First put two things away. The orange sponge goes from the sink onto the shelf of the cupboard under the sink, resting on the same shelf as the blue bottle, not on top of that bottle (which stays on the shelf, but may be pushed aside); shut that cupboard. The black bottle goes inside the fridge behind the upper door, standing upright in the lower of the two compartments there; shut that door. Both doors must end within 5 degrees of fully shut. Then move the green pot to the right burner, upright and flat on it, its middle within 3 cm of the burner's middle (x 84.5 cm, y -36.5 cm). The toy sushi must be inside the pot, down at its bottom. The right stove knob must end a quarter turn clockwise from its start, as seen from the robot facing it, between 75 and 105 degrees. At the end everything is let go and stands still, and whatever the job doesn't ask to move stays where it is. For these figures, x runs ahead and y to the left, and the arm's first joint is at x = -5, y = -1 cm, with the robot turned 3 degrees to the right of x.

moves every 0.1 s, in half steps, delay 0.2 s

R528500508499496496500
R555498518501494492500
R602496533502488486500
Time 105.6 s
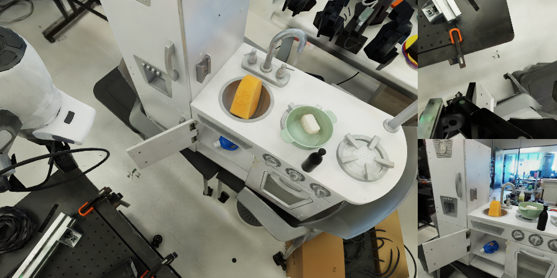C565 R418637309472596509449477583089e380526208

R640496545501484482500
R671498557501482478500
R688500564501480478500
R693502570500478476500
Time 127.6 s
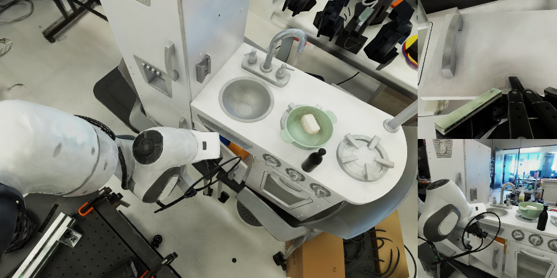C565 R507696335542583536433501575000e429563264

R513510520
R509508519
R509508517
R507508517
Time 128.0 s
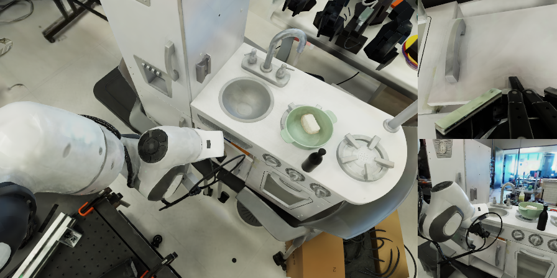C565 R509696336543583537433501575000e431565265

R506508515
R504506512
R501504508
R499502506
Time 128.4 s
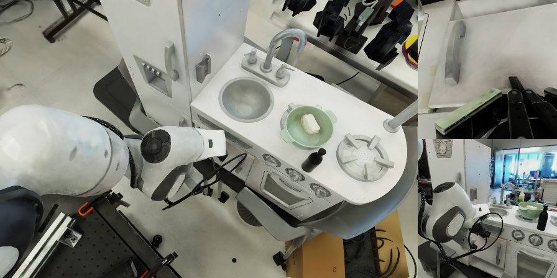C565 R510697337542582538432501573000e432566264

R496500503
hold
hold
hold
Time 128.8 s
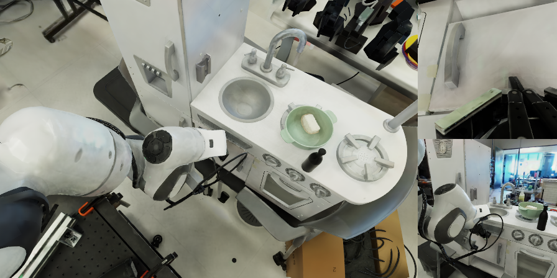C565 R511698338542582539432500573000e433567264

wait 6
R489494492498500500500
R481492481496498503500
R463480469493496505500
R451468455491496507500
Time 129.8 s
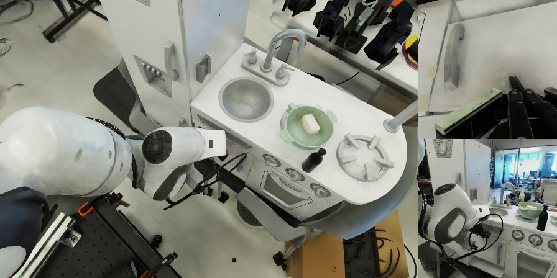C565 R510698338542582539432500573000e433567264

R432438452488496512540
R420414452484496515540
R407378464480494517540
R397350473479494519534
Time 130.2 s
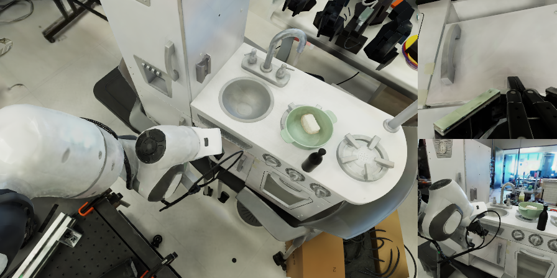C565 R506693338540583540430500572007e430562262

R392332482480494517525
R390326484480494517516
R395334488484496513508
R404342492487496510500
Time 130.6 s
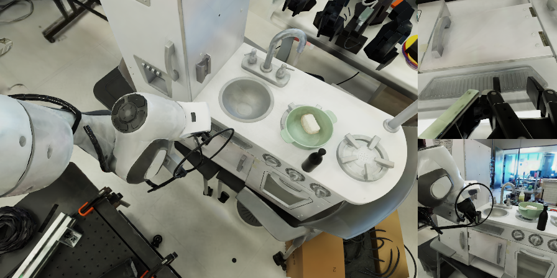C565 R495671341534587537427500569041e419546253

R417352498495498505500
R428360507498498500500
R439368511499498496500
R444374517501498496500
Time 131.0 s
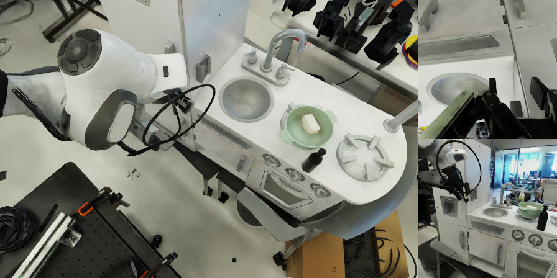C565 R483644348531587537425499566046e406534241

R459402522501500496500
R474428526499500496500
R493480523
R508522523494502501500
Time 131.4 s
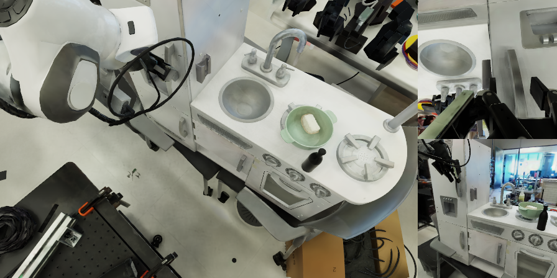C565 R475623355535583543423499564046e399530234

R519552519492502503500
R525566518492502503500
R525560516494502503500
R522548513
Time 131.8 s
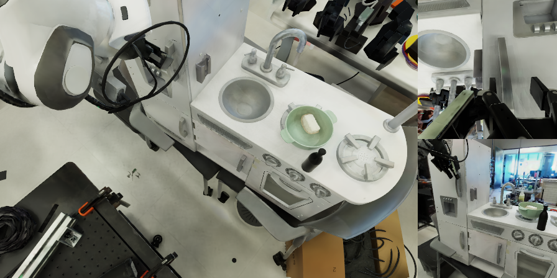C565 R474622359535583543423499564046e399531235

R519530505
R516518500
R514512496
R511510494
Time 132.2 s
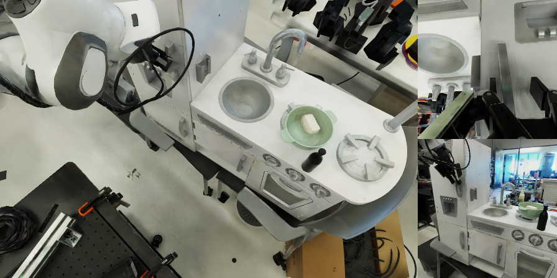C565 R476628362535583543423499564046e402533240

R511512492496502501460
R509512493496502501460
R505510495496502501460
R502506498498500500467
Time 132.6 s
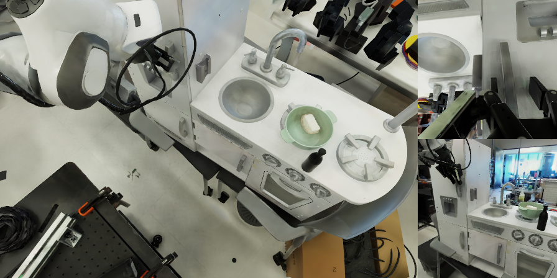C565 R477628361535583542424500564038e402533241

R500502498498500500476
R498500498498500500485
R496500501498500500487
R496500501498500500487
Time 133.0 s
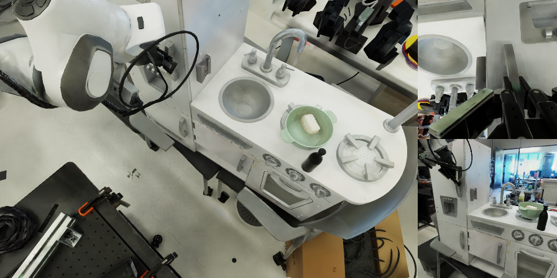C565 R478629361535584542424500565014e402533241

R496500501498500500487
R496500499
R496500499
R496500501
R496500501
R496500501
R496500501
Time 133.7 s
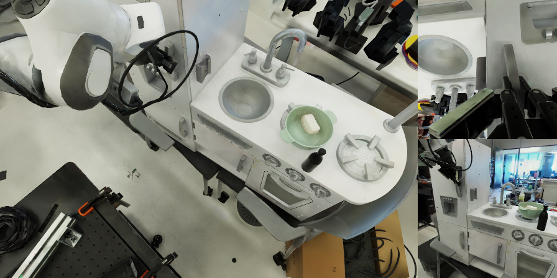C565 R478629361535584541424500565014e402533241

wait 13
R489500494500504502490
R479498485500508500490
R459498470500518502490
R443498456502524502490
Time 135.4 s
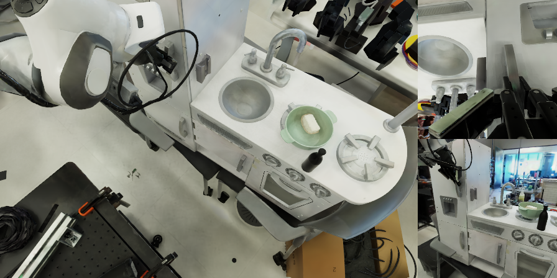C565 R477630361536584540424501566014e402533241

R417498444502534502490
R395498437502540502490
R373498436502544502490
R357498441505546503490
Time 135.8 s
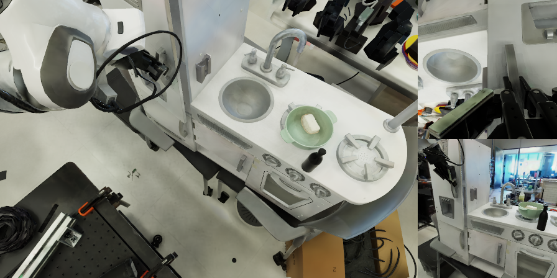C565 R472630355542584534435502576014e398531237

R347498454505546503490
R343496467505546503490
R344496485504544501490
R348496501506544501490
